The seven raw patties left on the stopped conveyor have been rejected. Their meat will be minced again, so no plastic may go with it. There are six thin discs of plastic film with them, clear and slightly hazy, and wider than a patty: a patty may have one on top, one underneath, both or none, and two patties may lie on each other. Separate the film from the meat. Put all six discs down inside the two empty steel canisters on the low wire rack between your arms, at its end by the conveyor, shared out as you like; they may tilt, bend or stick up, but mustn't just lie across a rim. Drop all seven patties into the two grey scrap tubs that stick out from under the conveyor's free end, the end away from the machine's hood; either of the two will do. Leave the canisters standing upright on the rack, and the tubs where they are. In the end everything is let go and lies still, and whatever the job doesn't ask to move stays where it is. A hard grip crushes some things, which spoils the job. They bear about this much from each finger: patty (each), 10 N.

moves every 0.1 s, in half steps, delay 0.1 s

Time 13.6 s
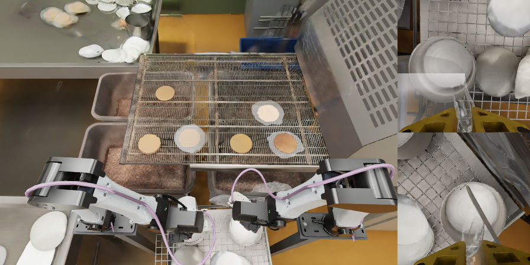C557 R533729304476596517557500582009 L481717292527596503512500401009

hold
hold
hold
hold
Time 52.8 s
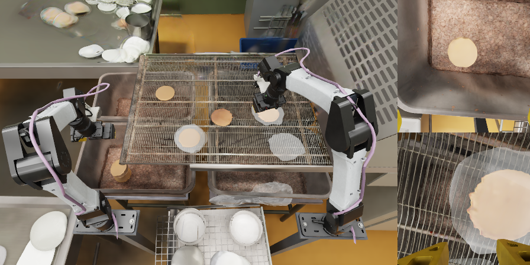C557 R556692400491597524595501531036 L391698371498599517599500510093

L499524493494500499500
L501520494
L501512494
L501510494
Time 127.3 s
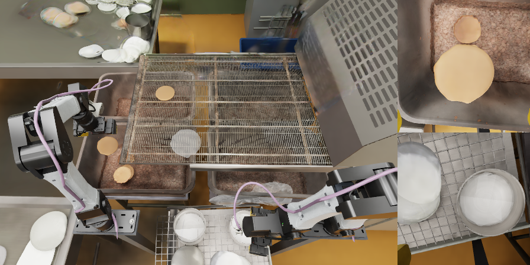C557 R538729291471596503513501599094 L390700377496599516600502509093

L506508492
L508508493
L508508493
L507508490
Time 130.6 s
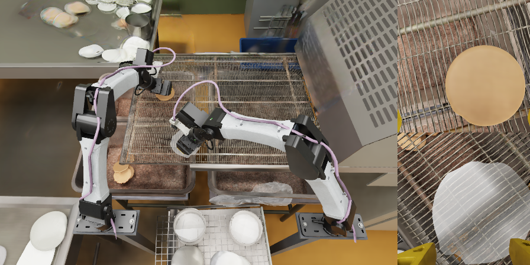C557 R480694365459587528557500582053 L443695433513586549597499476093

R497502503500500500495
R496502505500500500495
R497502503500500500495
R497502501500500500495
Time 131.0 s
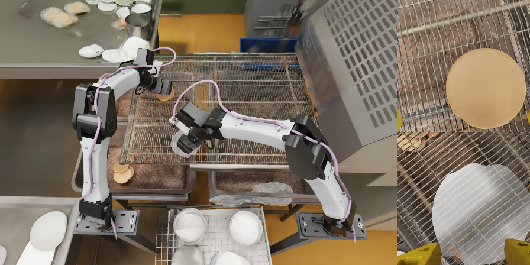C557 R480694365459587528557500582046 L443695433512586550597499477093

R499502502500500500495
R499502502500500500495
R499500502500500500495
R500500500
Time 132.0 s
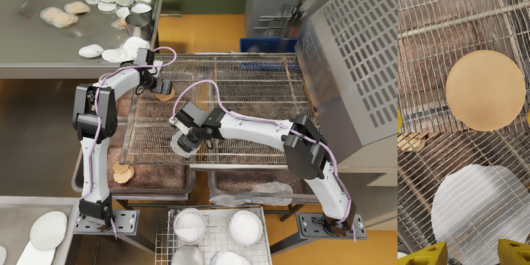C557 R480695366459587528557500582038 L444695434513585551597499477093

R439554470 L532550512
R438556468 L526544510
R446552469 L519536506
R465534484 L506514505
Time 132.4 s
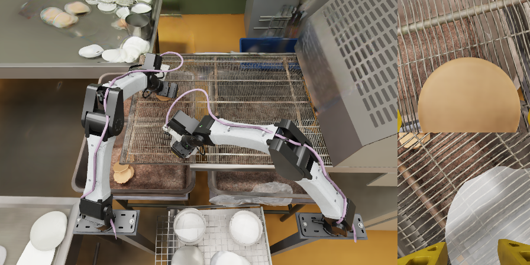C557 R472705362460588525555501584038 L450704435513586549597499475093

R477520498505506504500 L500502504
R485506500505506502500 L497496503
R488500497 L497498503
R489500495
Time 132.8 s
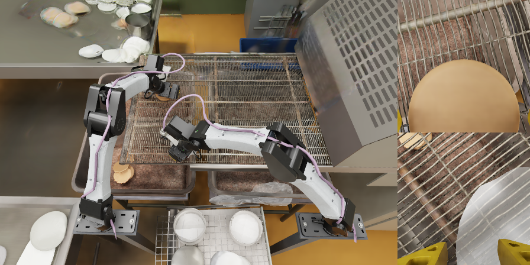C557 R470708363459587527556501583038 L450704436513586550597499476093

R490500493
R491500491
R493500492
R494500493
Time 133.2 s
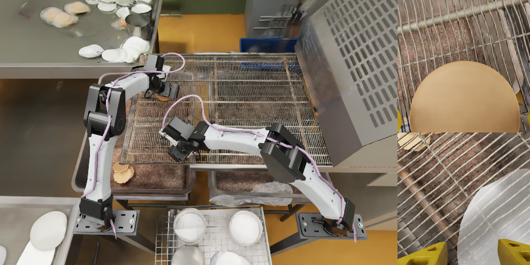C557 R469708362460587528557500582038 L450704436513586550597499476093

hold
hold
hold
hold
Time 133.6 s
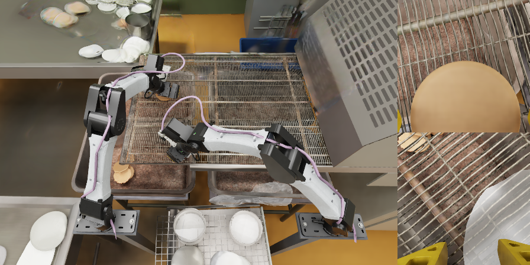C557 R469708362460587529557500582038 L450704436513586550597499477093

hold
L500502500
L500506500
L501508498
L500510500
L499514497
L500516496
L499518493
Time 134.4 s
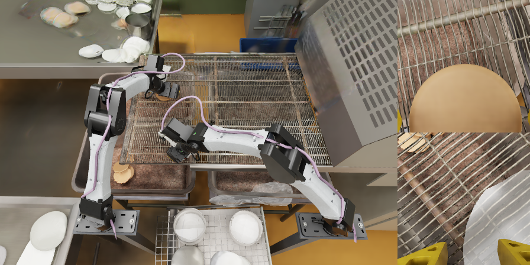C557 R469708362459587529557500582038 L450705437513585551597499477093

L499522493
L498520490
L497520488495500502500
L497518488
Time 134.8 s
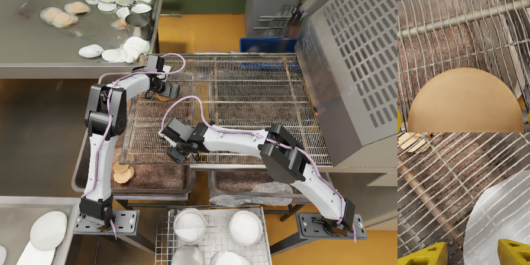C557 R469708362459587529557500582038 L450705438513585552597499477093

L497516488
L499516488
L499516488
L499516488
L499516488
L498514490
L499508493
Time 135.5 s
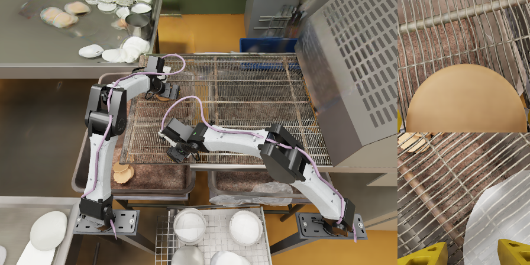C557 R469708362459587529557500582038 L450707437512585550597499477093

L502504496
L502504496
L500504496
L500504496
L502504496
L499504497
L499504497
L499504497
L500504496
L500504496
L499504497
L499504497
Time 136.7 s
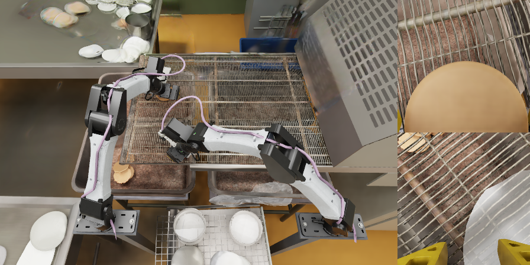C557 R469708362460587529557500582038 L450707437513585551597499477093

L499502497
L501502498
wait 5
R500500500499500502494 L501502498498500499495
R500502500499500502494 L501502498498500499495
R502500501498500499488 L500502500500500500495
R502500501498500499488 L497502501500500500495
R502500501498500499488 L497502501500500500495
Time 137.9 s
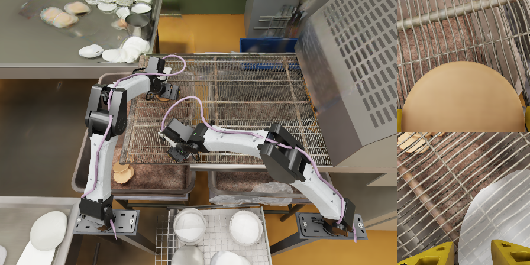C557 R469708362459587529557499582025 L450707436513585551597499477088

R500500500498498499488 L495502502500500500495
R500486500498498499490 L496496505
R500470500500500500492 L497492507
R499430502500500500493 L500476509
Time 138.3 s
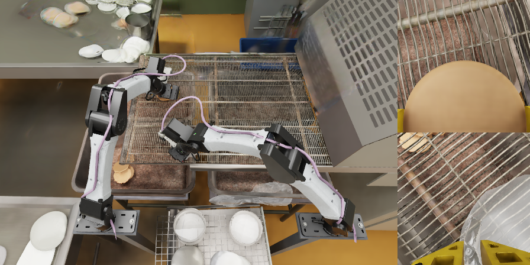C557 R469708361459587528557500582011 L451707436513585550597499477085

R497392503500500500495 L501460512
R491344505504498511495 L502446514
R485310509511498525495 L502432516510500498500
R495310502511496529504 L504428521512500497500
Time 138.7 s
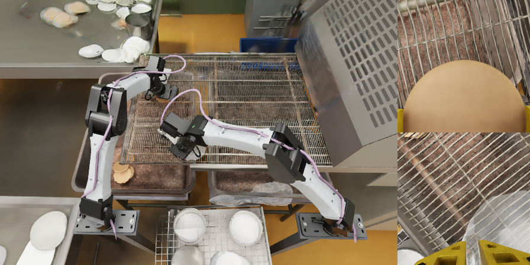C557 R473698359467591523557500582009 L450707433511589544597499477084

R495304502516496533500 L505424524515500496500
R493330506515496531500 L506424527517500497500
R498364505512498523500 L507424529518500495500
R497406507508498517500 L506424531520500496500
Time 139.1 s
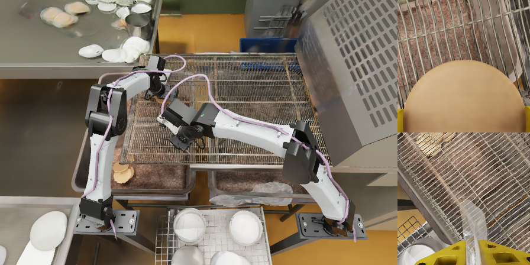C557 R473679358458587526556503583009 L449707432511590542597499477084

R496430509507498514500 L506424531520500496500
R495434511509498515500 L506424531520500496500
R495434511509500515500 L506424531520500496500
R497434512509500513500 L506426531520500496500
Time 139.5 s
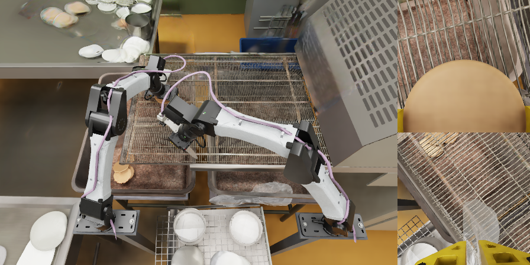C557 R473679358458587525555503583009 L450706433511590543597499477084

R497434512509500513500 L506434527517500497500
R497438512509500513500 L504450520512500497500
R497450512508500510500 L502474510507500499500
R497472507504500506500
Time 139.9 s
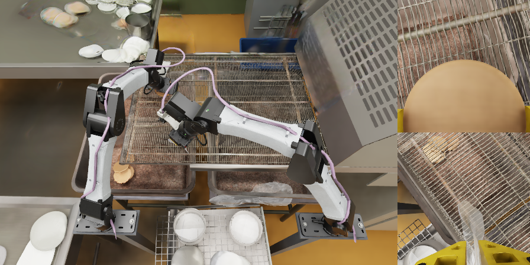C557 R473671358453584527555504584008 L450697436513586550597499477084

R498494505 L500508500
R499508502 L498510499
R500512500 L498508499
R500512500 L501510498
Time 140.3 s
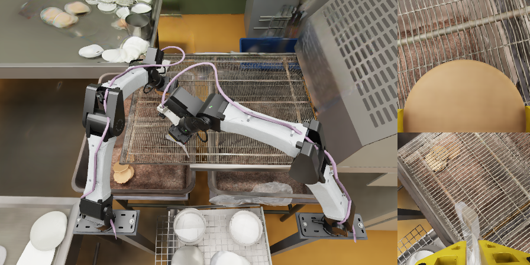C557 R472669359452583528555504584008 L450697436512586550597500477084

R500512500 L501510498
R500512500 L499510497
R500512500 L499510497
R500512500 L499510497
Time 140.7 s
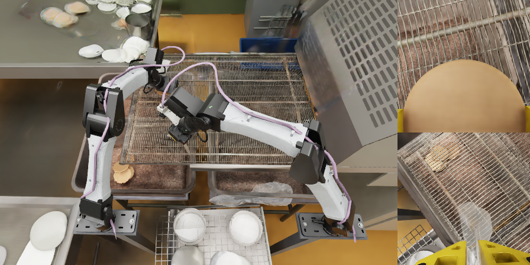C557 R472669359452583528555504584008 L450697436513586550597500477084

R500512500 L499510497
R500512500 L499510497
R500512500 L499508497
R501512498 L499508497
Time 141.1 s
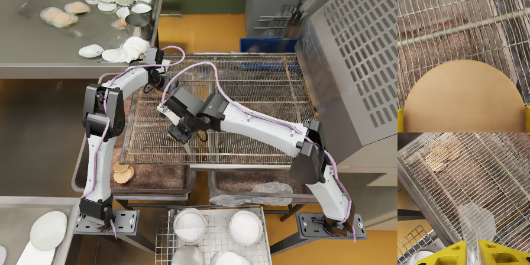C557 R472669359451583528555504584008 L450697436513586550597500477084

R500512500 L499508497
R500512500 L500508496
R500510500 L499508497
R500506500 L499508497
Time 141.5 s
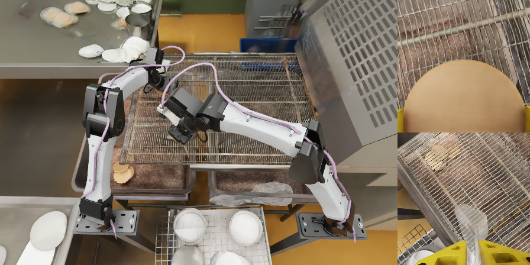C557 R472670359452583528555503584008 L450697436513586550597500477084

L499508497
L499508497
L501508498
L501508498
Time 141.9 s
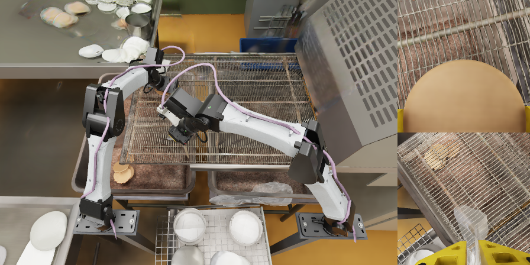C557 R472670359452583528555503584008 L450697436513586550597500477084

L499508497
L499506497
L499508497
L499506497
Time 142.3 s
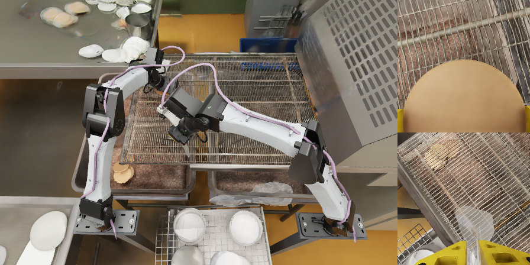C557 R472670359452583528555503584008 L450697436513586550597500477084

L501506498
L501506498
L499506497
L499504497
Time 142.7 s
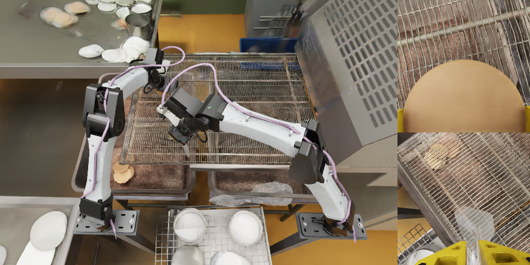C557 R472670359452583528555503584008 L450697436512586550597500477084

hold
hold
hold
hold
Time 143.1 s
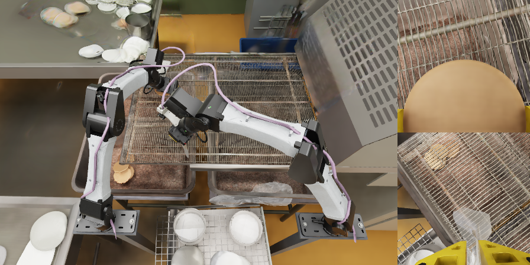C557 R472670359452583528555503584008 L450697436512586550597500477084

hold
hold
hold
hold
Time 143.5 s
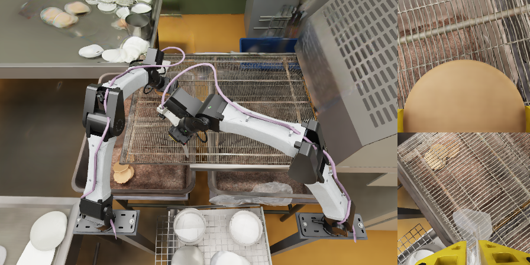C557 R472670359452583528555503584008 L450698436512586550597500477084

hold
hold
hold
hold
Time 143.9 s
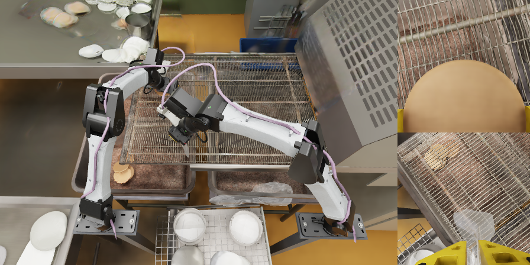C557 R472670359452583528555503584008 L450698436512586549597500477084

hold
hold
hold
hold
hold
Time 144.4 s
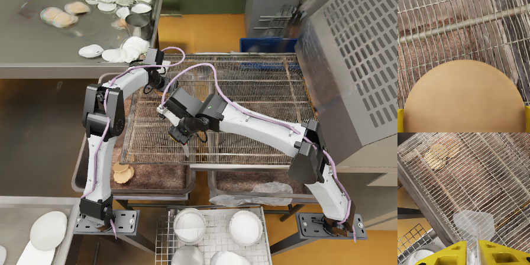C557 R472670359452583528555503584008 L450698436512586549597500477084

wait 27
R500500485500498500500 L486500492
R502500472500496500500 L473498481497496501500
R504500432502490501500 L436490456493492501500
R506486398503486503500 L402464445496488500500
R506466356505480504500 L371442436500484500500
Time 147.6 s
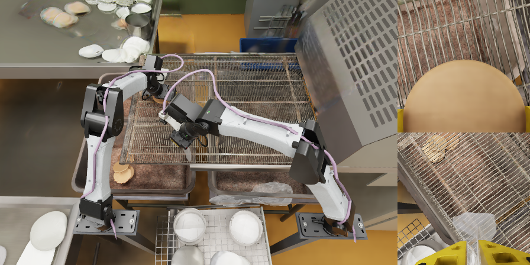C557 R474678353456586524552503585008 L442705427508591541598500480084

R500452338505476509500 L364432432503482499500
R505468342507476510500 L365442424501484498500
R510494351506478507500 L370458419496486498500
R514532366505476502500 L373476417495488498500
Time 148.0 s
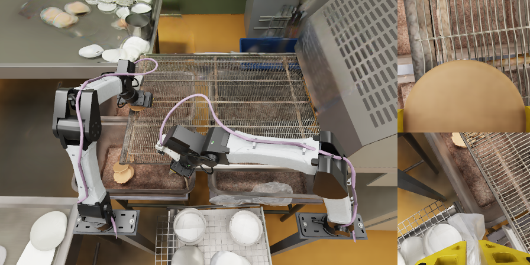C557 R474677327450585517538504593008 L417700413501593538600501493084

R514556377505476502500 L374488415495488498500
R514582401506474501500 L390498422495490498500
R514596421506474501500 L407500434495494496500
R511608446506474501500 L439496460500498496500
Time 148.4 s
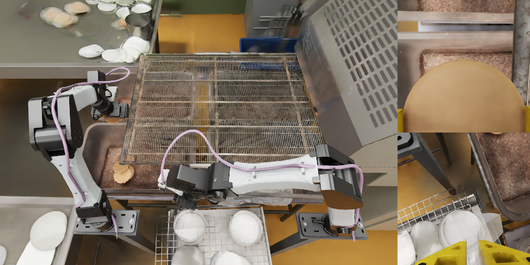C557 R474691311447584511526503597008 L398702400498595531600501503084

R512626459505472498500 L462490476
R514634469504474491500 L486480492506504496511
R519630471503476488500 L498474504508506497511
R513590475503480493500 L503472508510504498507
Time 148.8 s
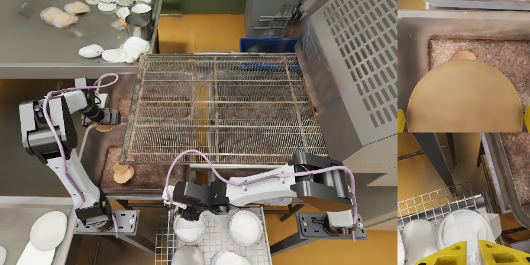C557 R475712307445583507515501599008 L391705394498596528600501505093

R508558477502482496500 L503474508508504497500
R505528480501488498500 L503474508508502497500
R503516484501490498500 L503476508508502497500
R505512485502492496500 L501480507507502499500
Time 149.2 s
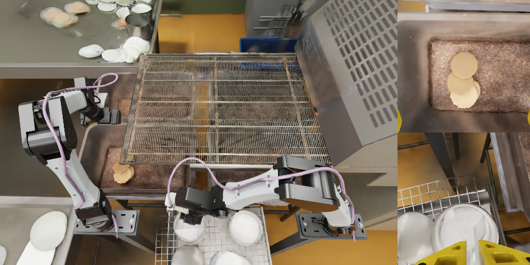C557 R475718306445584505510501599008 L391703395499595530600500504093

R504510486501494498500 L500488504
R504510486 L499496502
R504510486
R506510487
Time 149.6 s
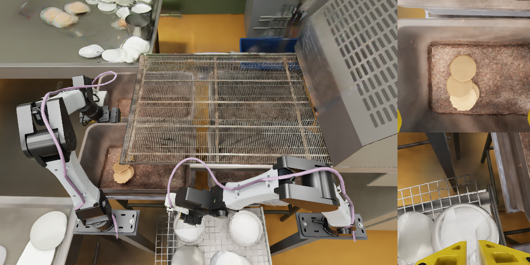C557 R475718306445584505509501600008 L391702395499595532600500503093

R505508489
R501504492
hold
hold
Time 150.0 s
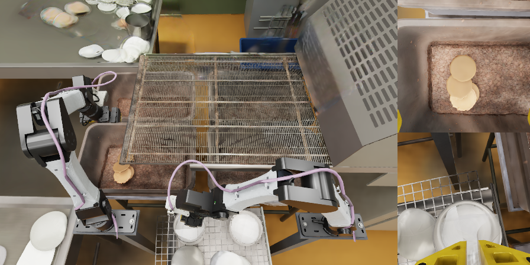C557 R476719304446584504508501600008 L391702395499595532600500503093

hold
hold
hold
hold
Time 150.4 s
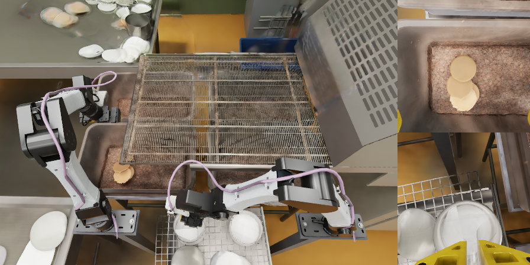C557 R476719304446584504508501600008 L391702395499595532600500503093

hold
hold
hold
R501512498
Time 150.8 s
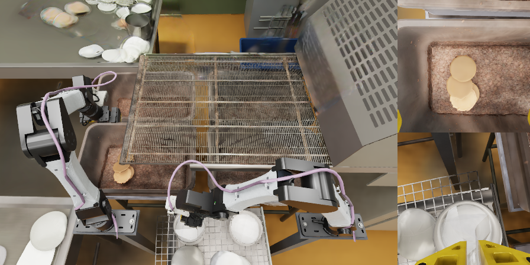C557 R476719304446584504508501600008 L391702395499595532600500503093

R502526496
R505560494
R508584488500498496500
R510592478
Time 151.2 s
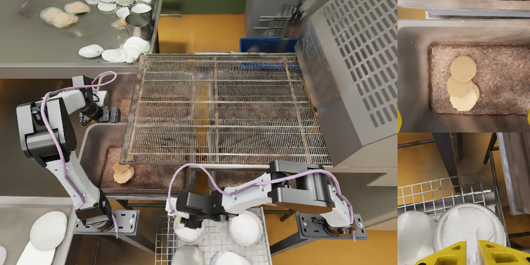C557 R475725303444583503507501600008 L391702395499595532600500503093

R509586469
R503562460
R497546457
R496538461502506501500
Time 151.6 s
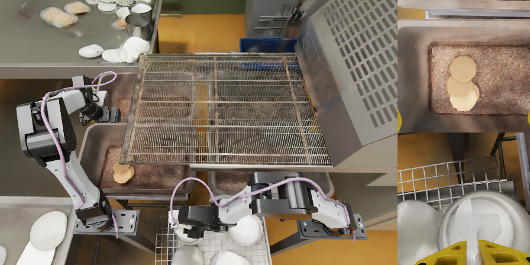C557 R477740295447585500502501600008 L391702395499595532600500503093

R491536465501508503500
R488536484503510503500
R486536498503510503500
R482530512502510505500
